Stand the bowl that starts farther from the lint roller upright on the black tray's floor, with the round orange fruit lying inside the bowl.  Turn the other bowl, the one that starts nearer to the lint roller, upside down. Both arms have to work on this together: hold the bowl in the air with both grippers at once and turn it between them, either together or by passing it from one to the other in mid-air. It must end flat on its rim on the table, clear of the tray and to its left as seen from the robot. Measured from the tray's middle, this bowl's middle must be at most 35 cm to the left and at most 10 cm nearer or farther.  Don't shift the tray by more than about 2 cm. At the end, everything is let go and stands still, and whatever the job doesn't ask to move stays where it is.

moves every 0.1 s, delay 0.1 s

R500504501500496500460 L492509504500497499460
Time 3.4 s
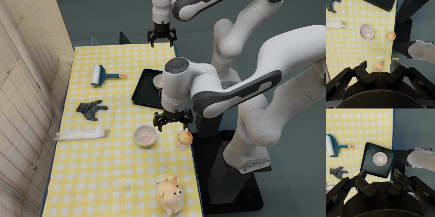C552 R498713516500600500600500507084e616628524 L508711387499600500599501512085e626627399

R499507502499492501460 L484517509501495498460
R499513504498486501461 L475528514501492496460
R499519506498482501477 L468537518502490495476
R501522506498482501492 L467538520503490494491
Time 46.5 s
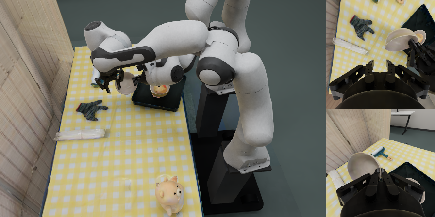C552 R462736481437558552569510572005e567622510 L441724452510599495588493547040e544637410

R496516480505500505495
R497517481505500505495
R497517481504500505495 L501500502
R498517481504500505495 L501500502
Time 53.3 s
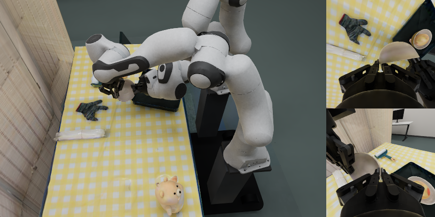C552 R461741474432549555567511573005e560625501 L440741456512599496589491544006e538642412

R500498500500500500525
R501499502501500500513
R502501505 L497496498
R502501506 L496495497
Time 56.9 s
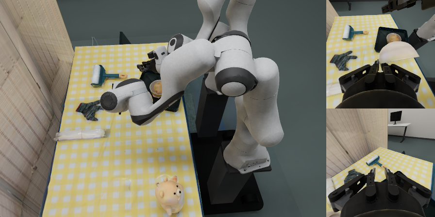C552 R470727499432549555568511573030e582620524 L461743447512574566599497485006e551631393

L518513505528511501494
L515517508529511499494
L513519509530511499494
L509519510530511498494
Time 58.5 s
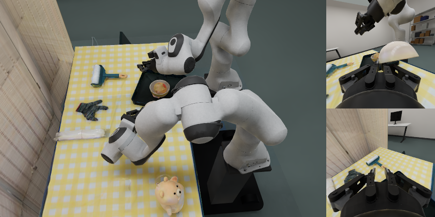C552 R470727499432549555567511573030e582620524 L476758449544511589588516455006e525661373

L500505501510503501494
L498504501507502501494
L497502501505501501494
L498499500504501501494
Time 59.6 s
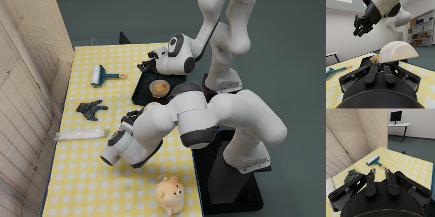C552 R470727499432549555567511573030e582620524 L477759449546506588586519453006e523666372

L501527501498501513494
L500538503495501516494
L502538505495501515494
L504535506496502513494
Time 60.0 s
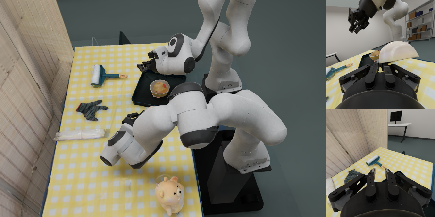C552 R470727499432549555567511573030e582620524 L476767448546516588583528452006e522666372

L505529506498502508494
L504526505499501505494
L504524503499501503494
L503524502
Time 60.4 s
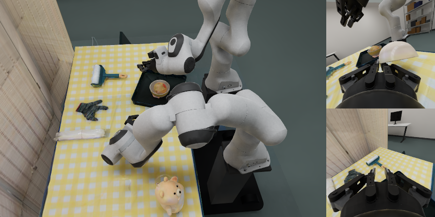C552 R470727499432549555567511573030e582620524 L477773449546520587581532450006e521668373

L502519502
L500514503
L499511503
L498509503
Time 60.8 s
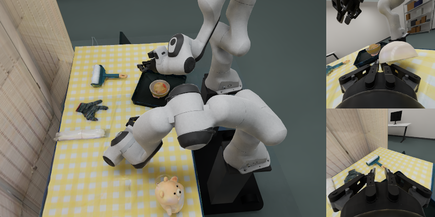C552 R470727499432549555567511573030e582620524 L478775449546520587581532450006e521669373

L498508502500500502540
L498508502500500502540
L498508502500500502540
L498508503500501502532
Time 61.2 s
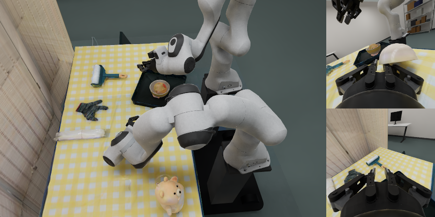C552 R470727499432549555567511573030e582620524 L477775449546520587581532450031e521669373

L498508503500501502519
L499508503500501501506
L499508502
L499507502
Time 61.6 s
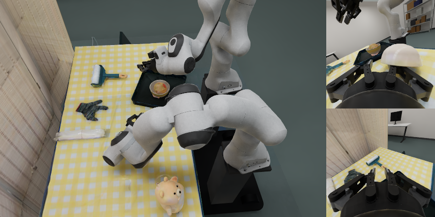C552 R470727499432549555567511573030e582620524 L477776449546521587580532450050e520669373

L499507502
L499507502
L499507502
L499507502
L499506502
L497506499498500502500
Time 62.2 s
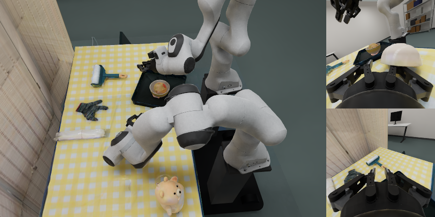C552 R470727499432549555567511573030e582620524 L477777450546521586580533450050e520670373

L496505495496500503500
L495504492494500504500
L496503490492500504500
L496501489491500505500
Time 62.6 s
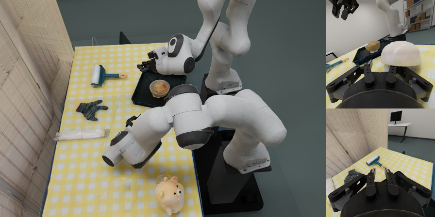C552 R470727499432549555567511573030e582620524 L476780449545525586579533449050e520670374

L497499488490500505500
L498498488490500505500
L499497487490500504500
L501497487489500504500
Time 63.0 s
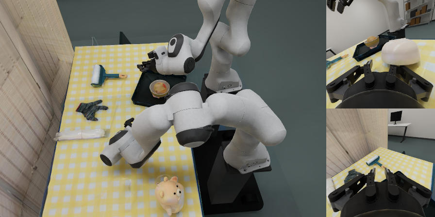C552 R470727499432549555567511573030e582620524 L473782446543534583577534446050e520668375

L502497486489500504500
L503496485489500503500
L502497482488499503500
L500497480488499503500
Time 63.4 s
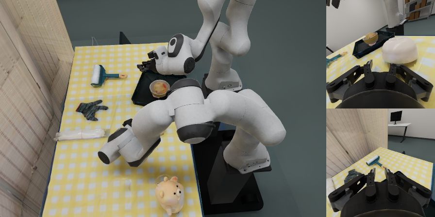C552 R470727499432549555567511573030e582620524 L471783443542542580575533443050e521665377

L499497478488499503500
L499497477488498503500
L499497477488498503500
L502497482491498501500
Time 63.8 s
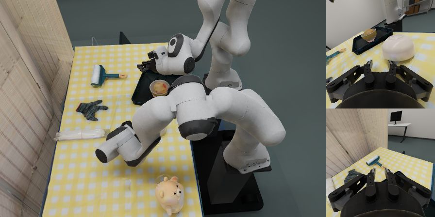C552 R470727499432549555567511573030e582620524 L468783438540550577574532441050e522662378

L503497483491498501500
L504497485492498501500
L504497486492498501500
L505497488492498500500
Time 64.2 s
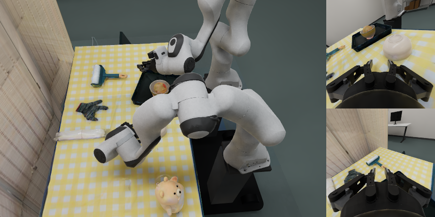C552 R470727499432549555567511573030e582620524 L466783435539555574573531439050e523661378

L505497488492498500500
L504497487492498500500
L504497487492499501500
L504497487493498501500
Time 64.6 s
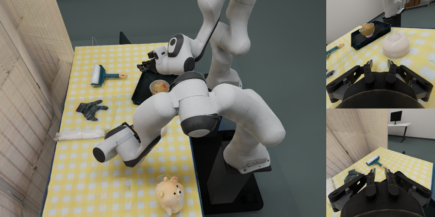C552 R470727499432549555567511573030e582620524 L465783433538558572572530438050e524660379

L505497489494498500500
L507497491495498499500
L508497493495498499500
L508497494496498499500
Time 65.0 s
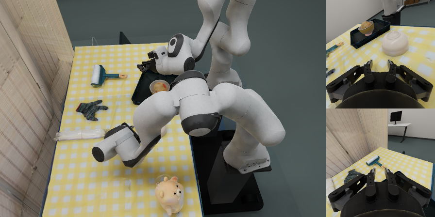C552 R470727499432549555567511573030e582620524 L464783431537559571572530437050e524659379

L508497494496498499500
L508497494496498499500
L508497494496498499500
L508497494496498499500
L508496495496498499500
L508496496497499499500
L506496499
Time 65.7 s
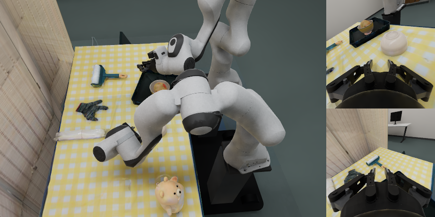C552 R470727499432549555567511573030e582620524 L466783430536562570573528438050e525657379

L503497502
L501497503
L500498503
L500498503
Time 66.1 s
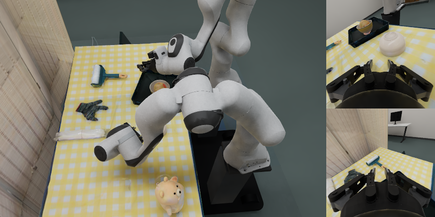C552 R470727499432549555567511573030e582620524 L467783429536562569573527437050e526656379

L500498503
L500498503
L500498503
L500498502
L500498502
L500498501
L500498501
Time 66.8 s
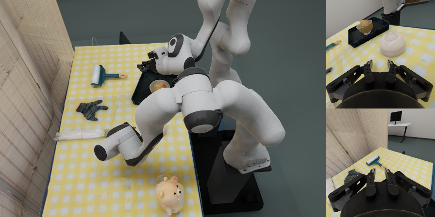C552 R470727499432549555567511573030e582620524 L467782430536562569573527437050e526655380

L500498501
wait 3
L498489495
L495478490
L493457487
L492439485
L493437486
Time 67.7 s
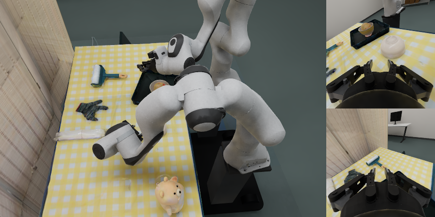C552 R470727499432549555567511573030e582620524 L466774429537562570573527437050e529652380

L495442488
L498464492
L501484495
L503499497
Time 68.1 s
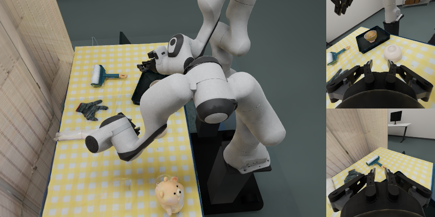C552 R470727499432549555567511573030e582620524 L463758426536563569573527437050e535645381

L503506498
L502505498
L498503499
L496501500
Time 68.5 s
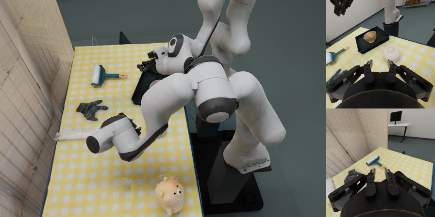C552 R470727499432549555567511573030e582620524 L465759425537562569574526438050e535644381

L496501500
L496501500
L496501500
L496501500
L496501500
L496501500
L496501500
L495501500
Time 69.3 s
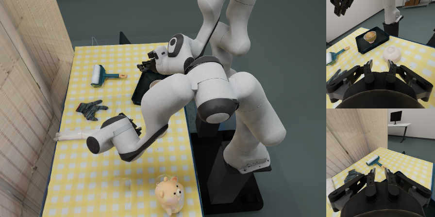C552 R470727499432549555567511573030e582620524 L465759426537562569574526438050e535645381

L495501500
L496500500
L496500500
L497500500
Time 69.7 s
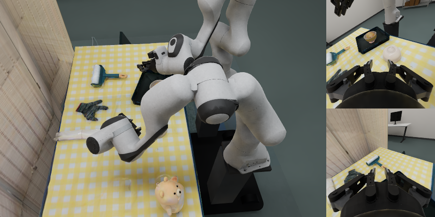C552 R470727499432549555567511573030e582620524 L465759426537562570574526438050e535645380

L497500499
L497500499
L497500499
L497500500
L497500500
L498500500
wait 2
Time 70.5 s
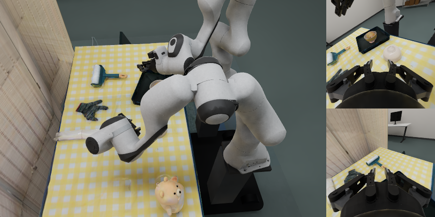C552 R470727499432549555567511573030e582620524 L464759425536562570573527438050e535645380

hold
hold
hold
hold
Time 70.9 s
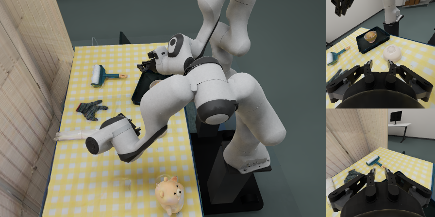C552 R470727499432549555567511573030e582620524 L464759425536562570573527438050e535645380

done
